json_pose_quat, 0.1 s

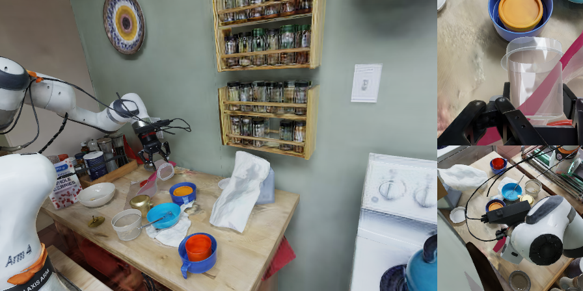R 561 135 101, -15 -52 -84, -93 36 -5, 55. Camera -69 -608 546, 77 53 -37, 54 -84 -8
{"arm": {"position": [0.561, 0.135, 0.101], "rotation": [0.219, 0.538, -0.794, 0.180], "gripper": 0.055}}

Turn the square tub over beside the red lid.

{"arm": {"position": [0.567, 0.116, 0.069], "rotation": [0.321, 0.525, -0.753, 0.233], "gripper": 0.016}}
